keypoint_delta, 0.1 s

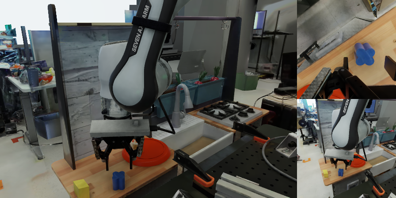R -84 380 520, -2 100 -1, -99 -2 -12, 63. Camera 454, 0 32 95, 100 0 0

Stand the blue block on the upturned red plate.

R493505502500499498508502504
